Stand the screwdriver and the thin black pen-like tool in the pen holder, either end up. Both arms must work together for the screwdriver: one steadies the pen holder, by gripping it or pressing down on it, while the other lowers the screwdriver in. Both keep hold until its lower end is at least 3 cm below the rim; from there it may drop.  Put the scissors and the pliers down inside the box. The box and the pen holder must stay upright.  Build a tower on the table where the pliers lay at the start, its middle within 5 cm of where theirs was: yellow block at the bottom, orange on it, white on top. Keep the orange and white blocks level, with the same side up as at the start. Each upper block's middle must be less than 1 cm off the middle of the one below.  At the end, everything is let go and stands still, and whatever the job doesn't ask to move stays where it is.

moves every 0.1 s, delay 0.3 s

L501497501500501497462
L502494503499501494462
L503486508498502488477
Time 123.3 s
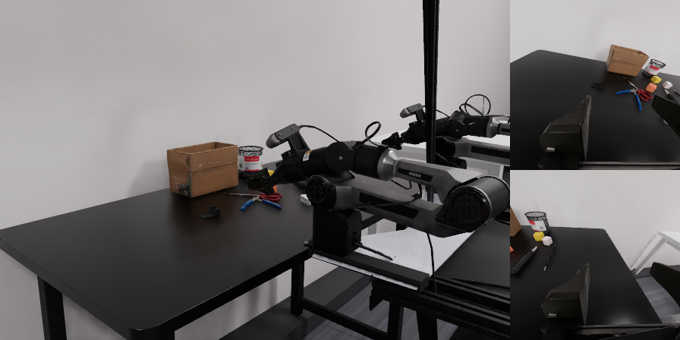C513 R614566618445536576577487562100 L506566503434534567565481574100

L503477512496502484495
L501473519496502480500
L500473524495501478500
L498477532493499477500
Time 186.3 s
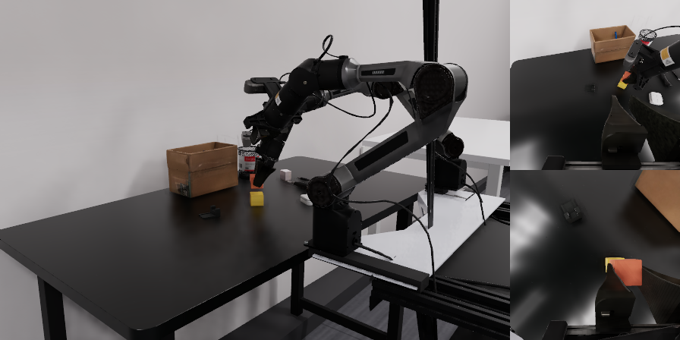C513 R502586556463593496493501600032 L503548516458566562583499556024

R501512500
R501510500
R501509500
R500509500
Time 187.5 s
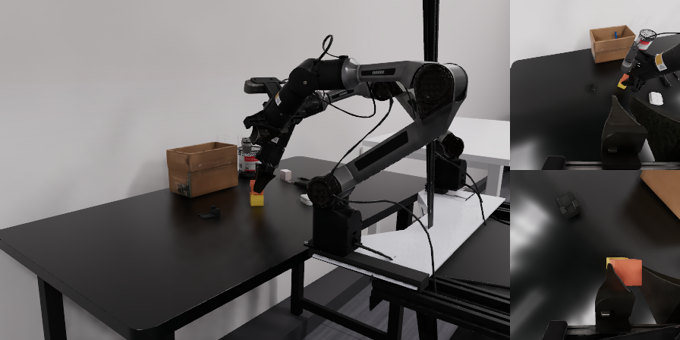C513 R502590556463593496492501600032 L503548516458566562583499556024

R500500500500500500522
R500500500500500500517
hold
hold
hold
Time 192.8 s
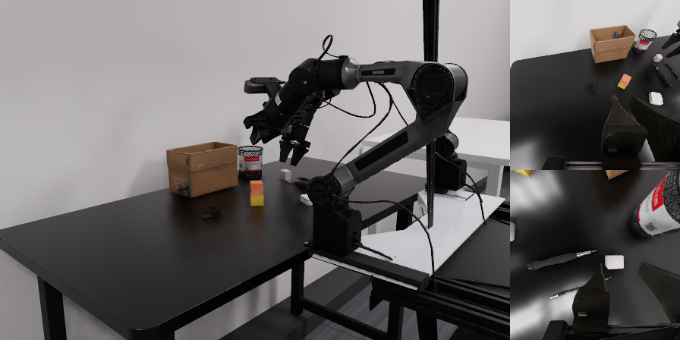C513 R529587625468593483453500588061 L503548516458566562583499556024

hold
hold
R500504499500499500496
R499509499
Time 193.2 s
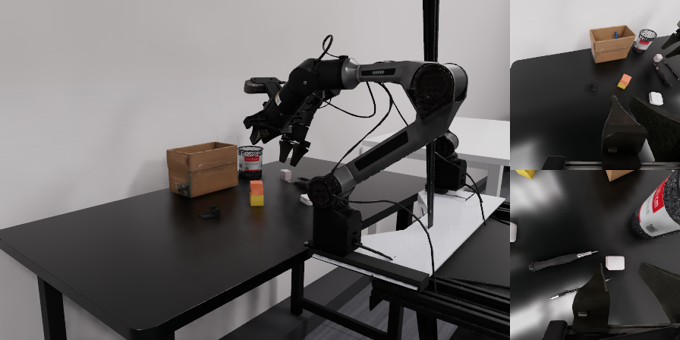C513 R529587624468593483453500588061 L503548516458566562583499556024

R498515498
R496520498
R495520498
R495518498
R495513498
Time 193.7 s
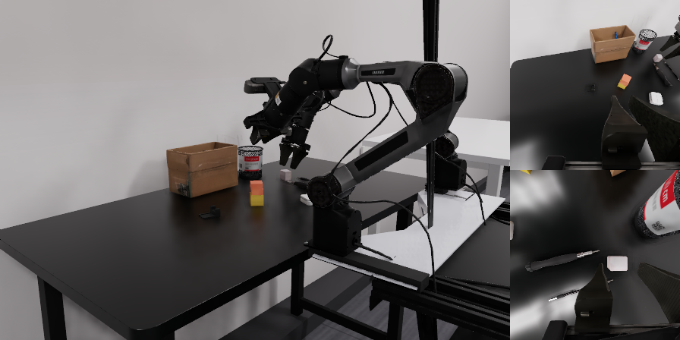C513 R529590624468593482452501588058 L503548516458566562583499556024

R496510499
R496506499
R497504499
R498502499
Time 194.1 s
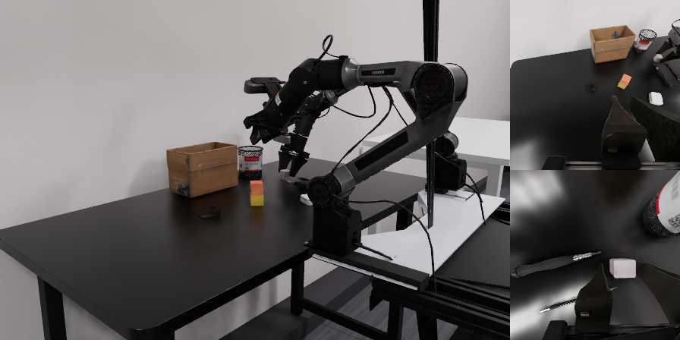C513 R528596623469593482452501588058 L503548516458566562583499556024

R498501499
R498501499500500501494
R498501499500500501494
R498500499500500501460
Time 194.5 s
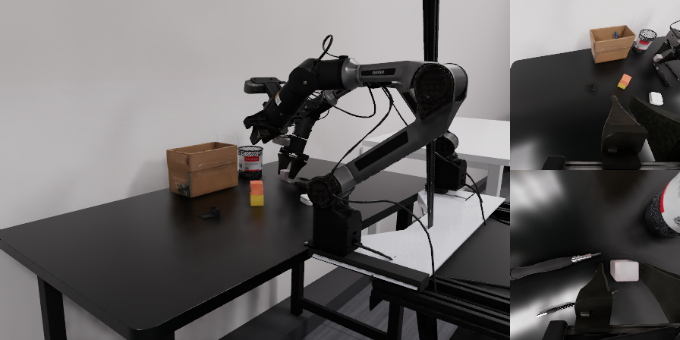C513 R527598623468593482452501588058 L503548516458566562583499556024

R498500500500500500460
R499500500500500500462
R499500500500500500469
R499500500500500500469
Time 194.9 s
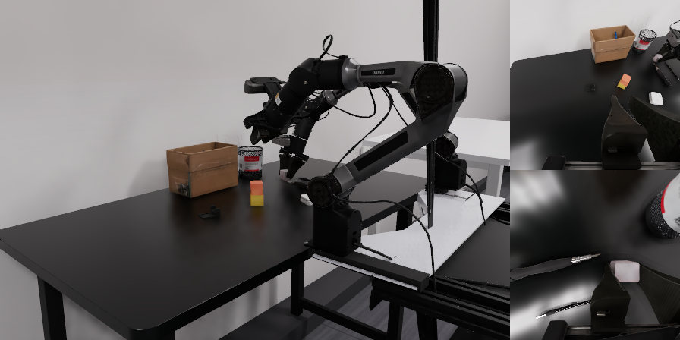C513 R527598623468593482452501588035 L503548516458566562583499556024

R499500500500500500469
R499497500
R499494500
R500483500
R500472500
R501460500
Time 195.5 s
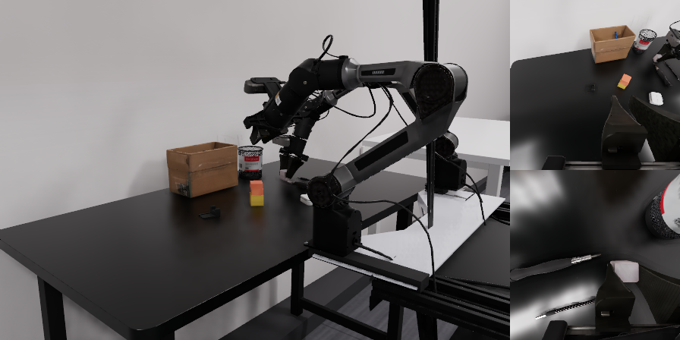C513 R527598623468593482452501588032 L503548516458566562583499556024

R501451501
R501457501
R503466501
R503479502
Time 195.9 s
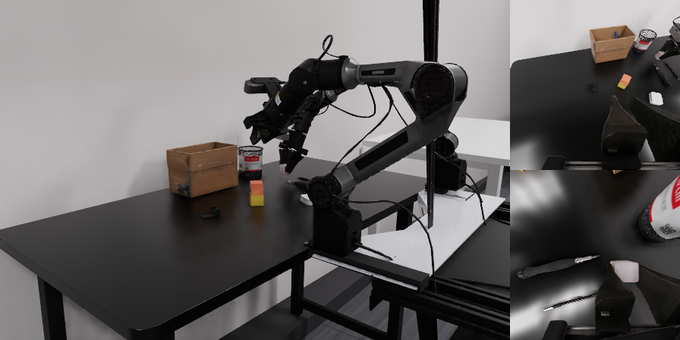C513 R526591623468593481452501588032 L503548516458566562583499556024

R503487502
R503491503
R502492503
R502492503
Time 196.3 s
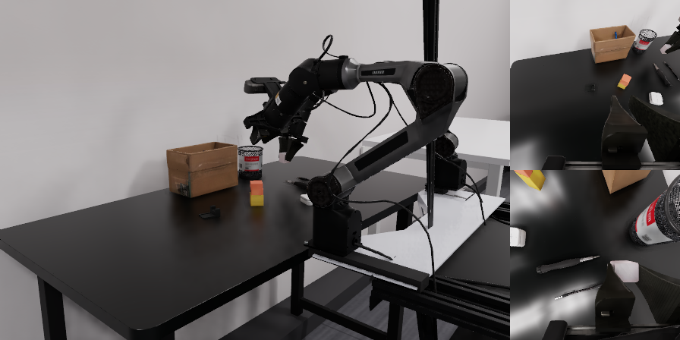C513 R526583622468593481451501587032 L503548516458566562583499556024

R502492503
R502493503
R501495503
R501497502
hold
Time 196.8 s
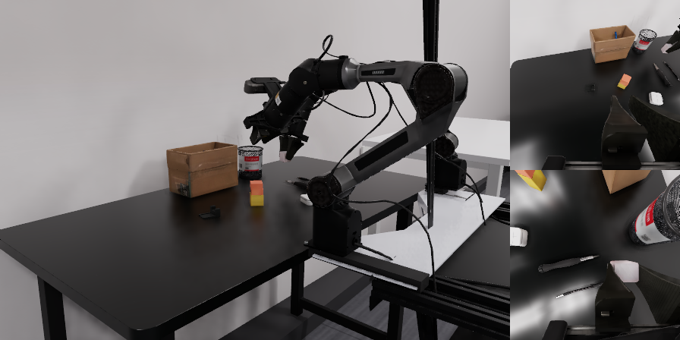C513 R527582623468593481451501587032 L503548516458566562583499556024

hold
hold
hold
R495501492500501499490
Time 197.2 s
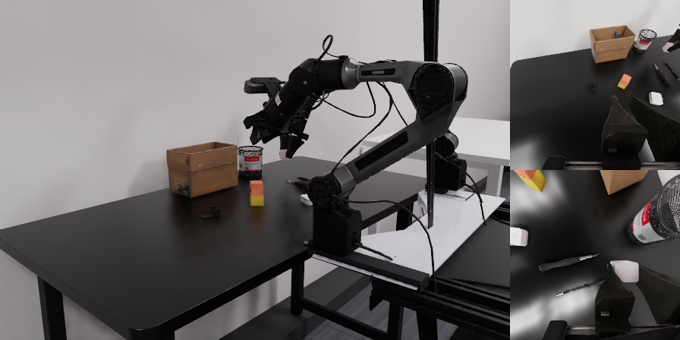C513 R527581623468593482452500588032 L503548516458566562583499556024

R490500485500502498490
R483500473501504497490
R479501463500505496490
R478503458500506496490
R485505471500505496490
R487505471500505497490
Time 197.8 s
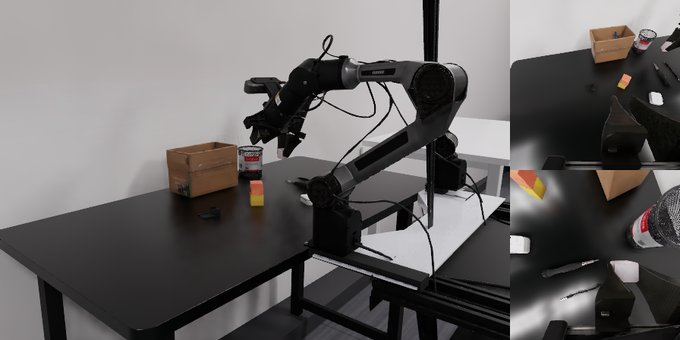C513 R523579619468593484455500589032 L503548516458566562583499556024

R486504469500506497490
R483504462501507497490
R485504467501505498490
R487503466500506499490
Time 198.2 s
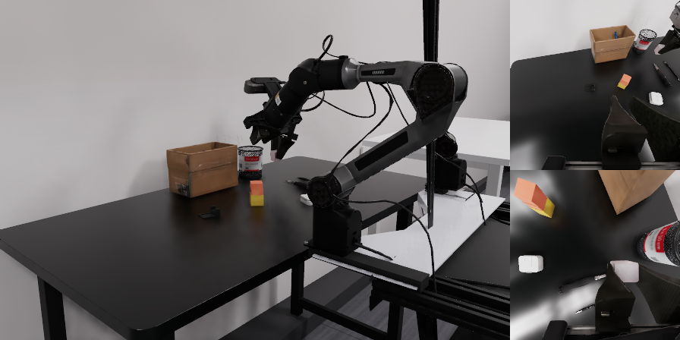C513 R517579607471595487462501592032 L503548516458566562583499556024

R487502464500507499490
R485501460501508499490
R488502467501506500490
R490502465500505500490
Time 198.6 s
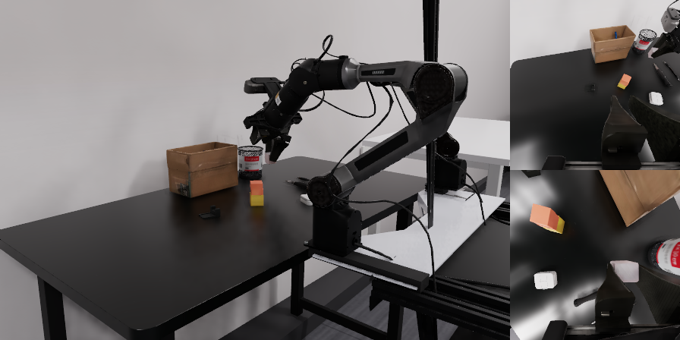C513 R512578596471595489469501595032 L503548516458566562583499556024

R490502463500506500490
R488500460500507501490
R491501468501505501490
R493501466500505501490
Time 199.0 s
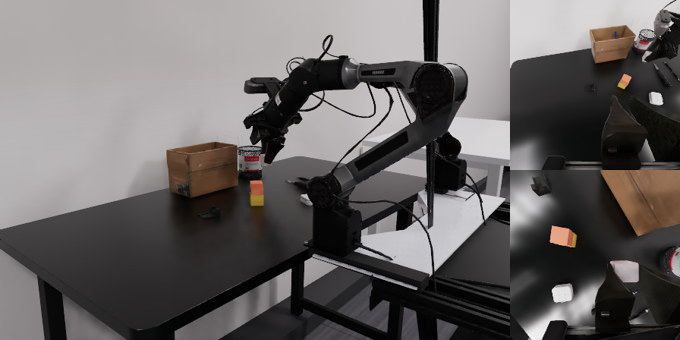C513 R509577586470595491474501597032 L503548516458566562583499556024

R493501463500506502490
R493500462499507502490
R493500459499507503490
R494501462499506503490
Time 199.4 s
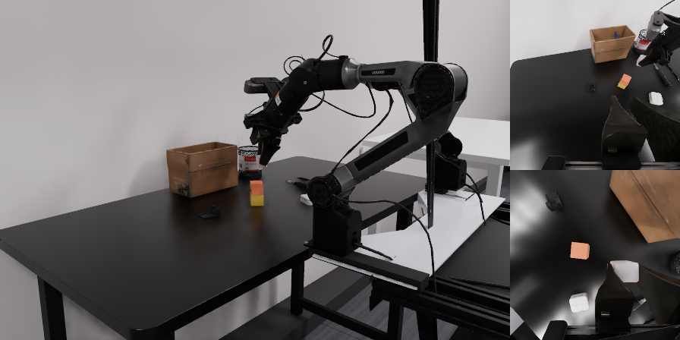C513 R506575574468595494481500598032 L503548516458566562583499556024

R495502467499505503490
R495503479500503502490
R495509485
R495514490500501502490
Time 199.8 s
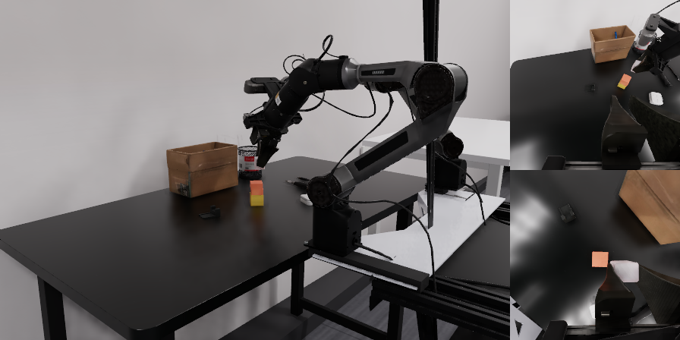C513 R504574562466594496489500599032 L503548516458566562583499556024

R496515491
R497516493
R498516493
R498516495
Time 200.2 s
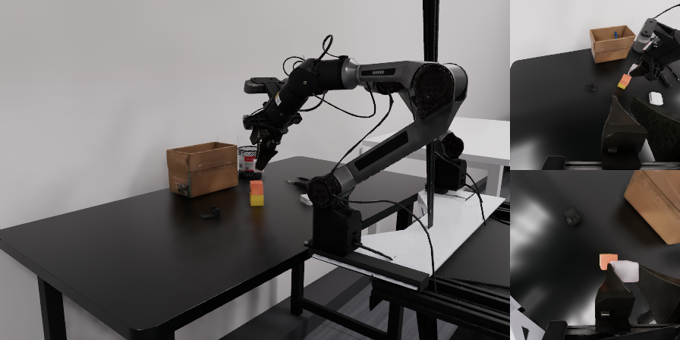C513 R503575558464593497492501600032 L503548516458566562583499556024

R498516496
R498514496
R499514496
R499514496
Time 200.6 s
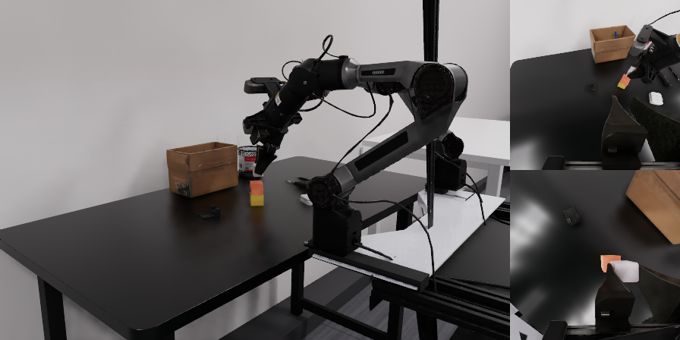C513 R503578558464593496493501600032 L503548516458566562583499556024

R499512496
R498509496
R499508496
R499507496
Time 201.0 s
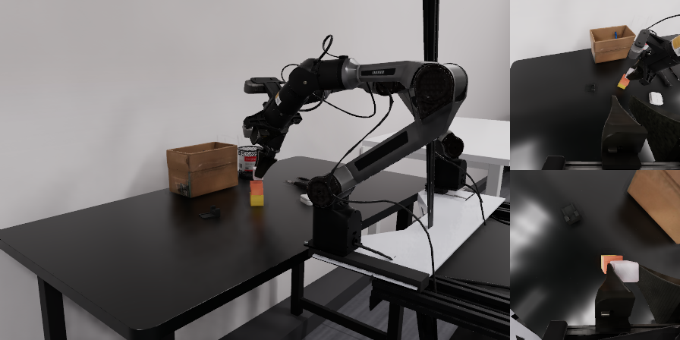C513 R503580558464593497493501600032 L503548516458566562583499556024

R499507496
R499507496
R499506496
R500504498
R500502499
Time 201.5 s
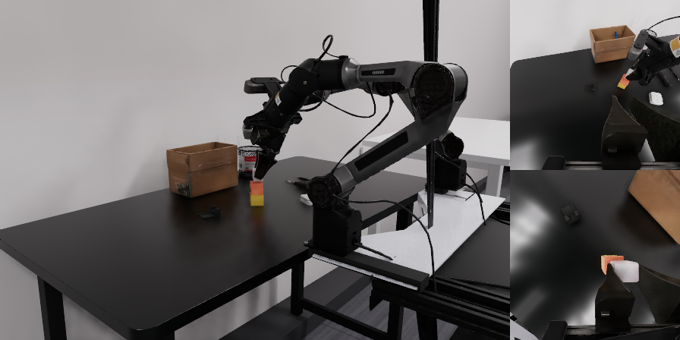C513 R503581557463593497492501600032 L503548516458566562583499556024

hold
hold
hold
R500501500500500500522
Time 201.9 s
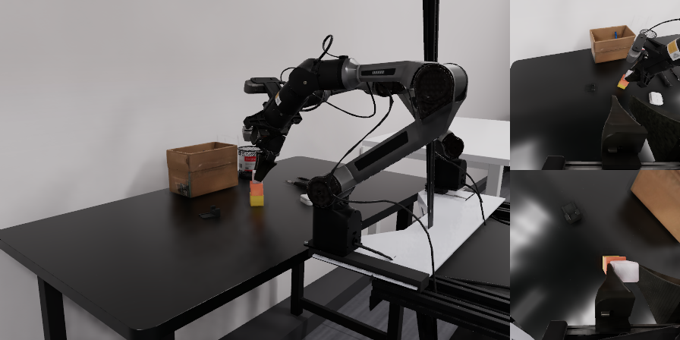C513 R503582557463593497492500600032 L503548516458566562583499556024

R500500500500500500522
R500500500500500500518
hold
hold
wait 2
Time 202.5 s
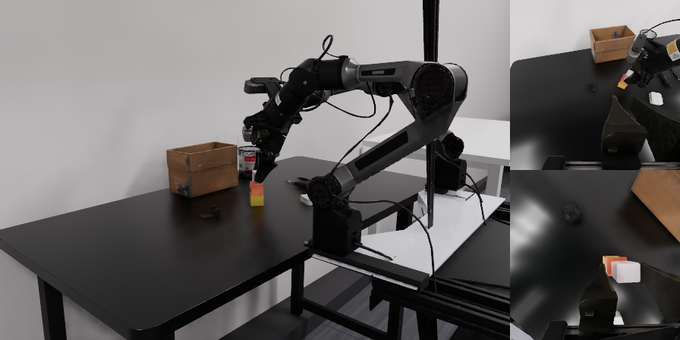C513 R503582557463593496492500600053 L503548516458566562583499556024

R501495500
R501489500
R504475502500501500500
R506461504
R507461517499505499509
R508466530499509498509
R507479529499509498500
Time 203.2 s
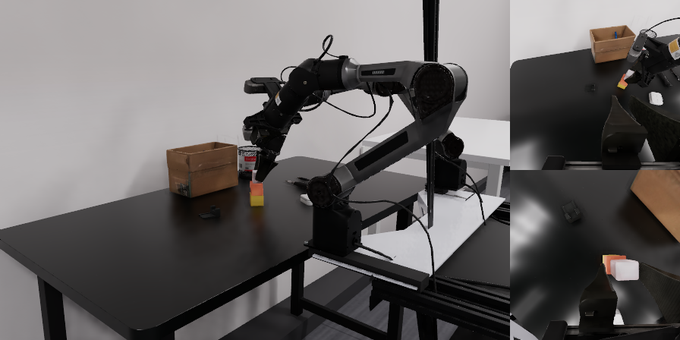C513 R503580557464593497492500600053 L503548516458566562583499556024

R508489535498510497500
R509495538498511497500
R512499543497513496500
R510500534498511496500
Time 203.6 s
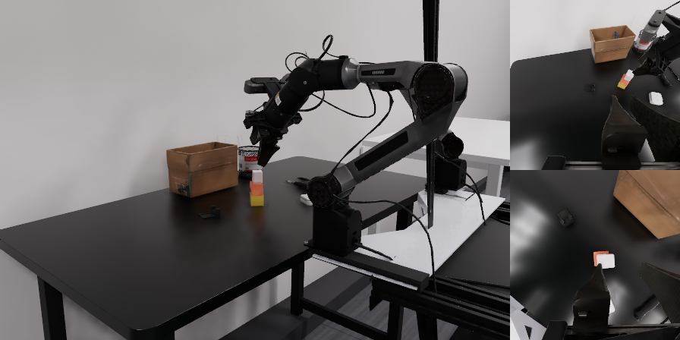C513 R505572564465594499499500600061 L503548516458566562583499556024

R512500533497511496500
R514500535497512496500
R517500540497514496500
R514499532497511497500
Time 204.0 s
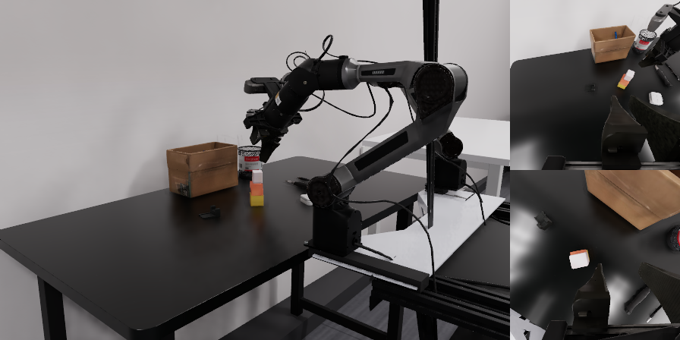C513 R508573576469595502511501599061 L503548516458566562583499556024

R516499531497511497500
R518499533497512497500
R520500538497514497500
R516498531497512498500
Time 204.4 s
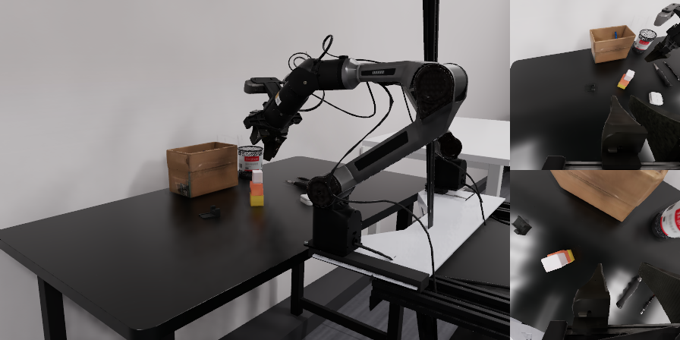C513 R513574588473596504524502597061 L503548516458566562583499556024

R517499530497512498500
R520499531497513498500
R524500535496514497500
R518498528497511498500
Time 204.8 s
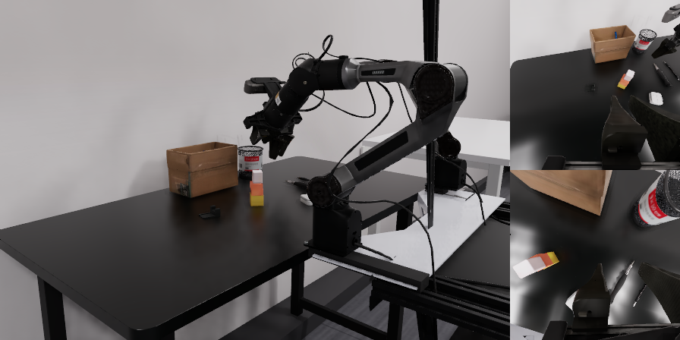C513 R519575599478597506538503592061 L503548516458566562583499556024

R520498527497512499500
R524499527497513498500
R528500532496515498500
R520499525497512499500
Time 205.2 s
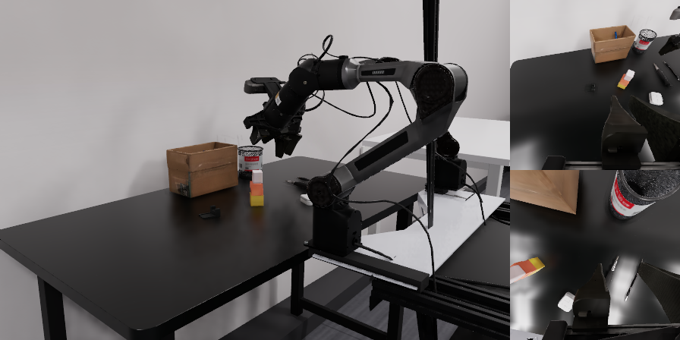C513 R525577609481598506549504587061 L503548516458566562583499556024

R520503523497512498500
R519506520496511497500
R520507520496511496500
R514504513497508497500
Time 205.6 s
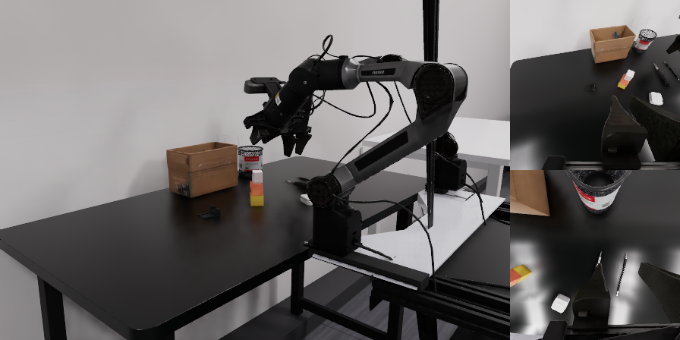C513 R533578617486599506561504579061 L503548516458566562583499556024

R510509506497505495500
R508514502496503494500
R507517501496502493500
R505513502496502495500
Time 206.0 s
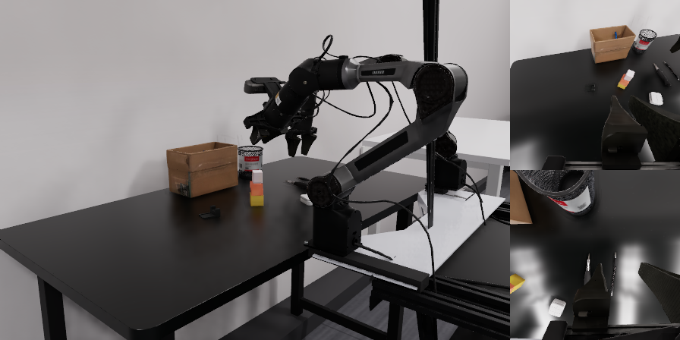C513 R538580623488599505568504573061 L503548516458566562583499556024

R503509502497502496500
R503506502498502497500
R502505501498502497500
R502506500497502496500
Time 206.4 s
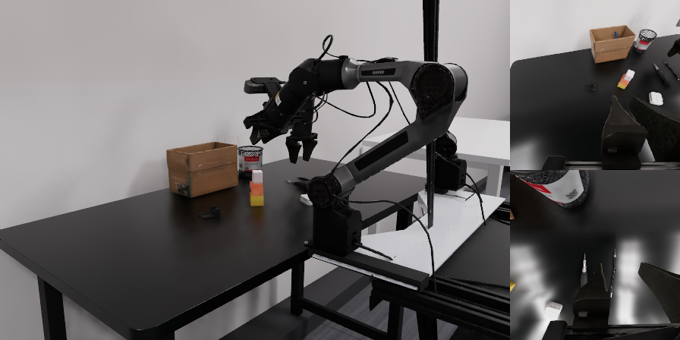C513 R539585623494600503569502572061 L503548516458566562583499556024

R502507500497501496500
R503505500498501497500
R503501500
R502499500
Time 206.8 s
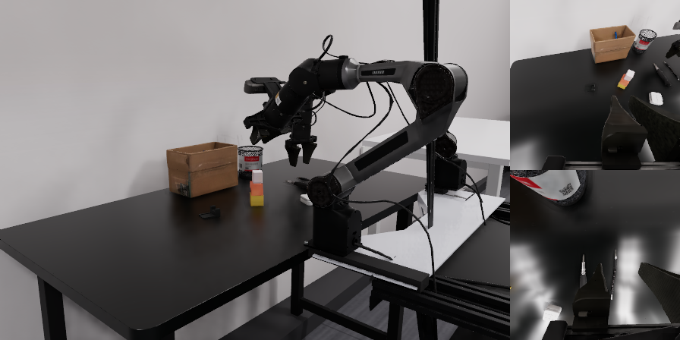C513 R540588624497600501570501571061 L503548516458566562583499556024

R502498500
R502498500
R502499500
hold
hold
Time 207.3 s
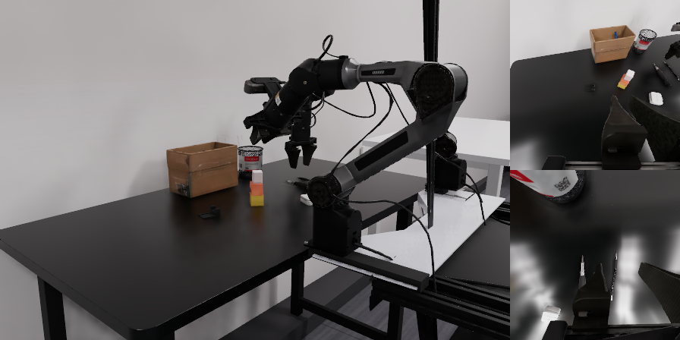C513 R540589623499600501570500571061 L503548516458566562583499556024

hold
hold
hold
hold
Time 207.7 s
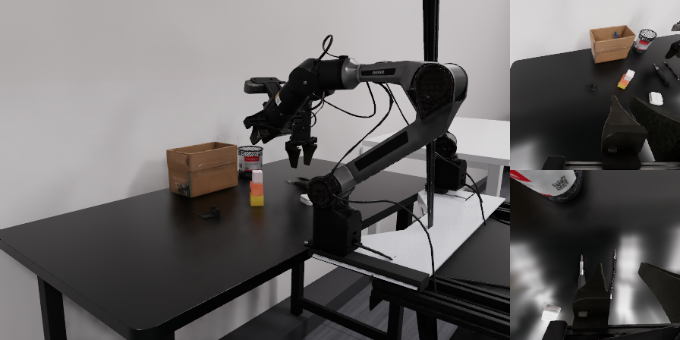C513 R540589624500600500570500571061 L503548516458566562583499556024

R500504500499500500470
R500509501499501500470
R500515501500501500484
R501521501
R500523501
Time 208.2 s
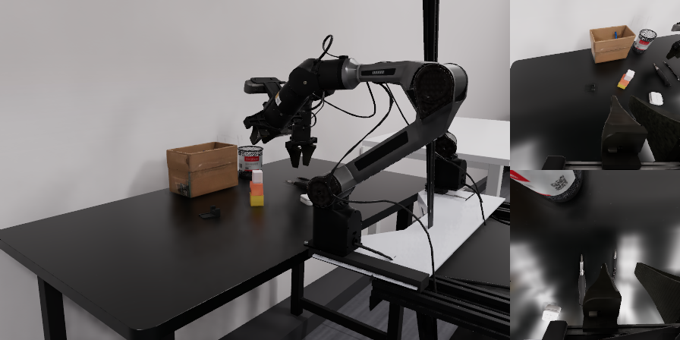C513 R540589624500600499571500571041 L503548516458566562583499556024

R500524501
R500520500
R500516500
R499511500
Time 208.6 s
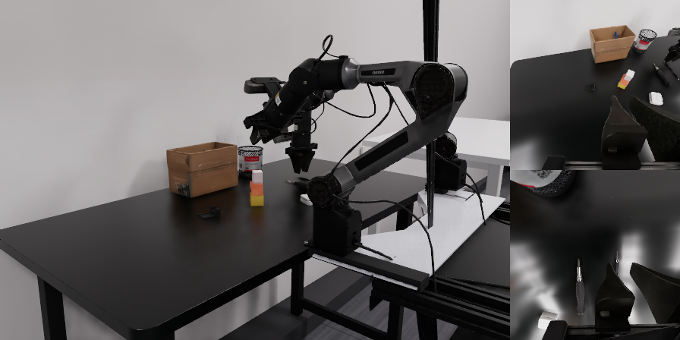C513 R541595624501600499572500570032 L503548516458566562583499556024

R499508500
R499505500
R500505499
R500504499500500500495
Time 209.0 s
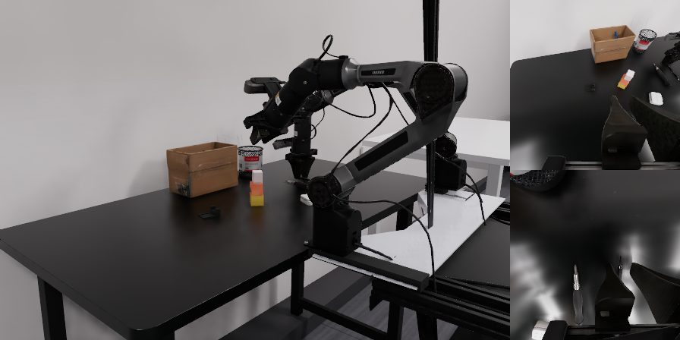C513 R541599624501600499572500570032 L503548516458566562583499556024

R500504499500500500495
R500503499500500500470
R500503499500499500472
R500503499500499500487
